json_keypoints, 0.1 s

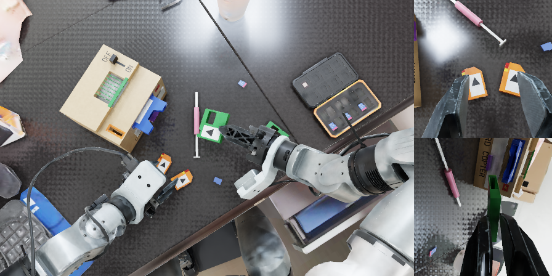R 266 -121 97, 70 60 -39, 17 39 91, 8. L 239 9 49, 36 -68 -63, -90 -44 -4, 41. Camera 142 -47 720, 19 -6 -98, -35 -94 -1
{"right": {"points": [181.4, -192.8, 143.5, 263.3, -126.6, 84.3, 268.0, -115.6, 109.7]}, "left": {"points": [195.3, 91.2, 125.2, 211.7, -4.0, 47.8, 266.3, 22.7, 50.4]}}

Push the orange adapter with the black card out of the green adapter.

{"right": {"points": [180.5, -192.4, 143.0, 262.9, -124.6, 87.2, 266.3, -116.8, 105.3]}, "left": {"points": [204.6, 70.8, 128.0, 190.2, -12.1, 37.0, 251.0, 0.8, 36.8]}}
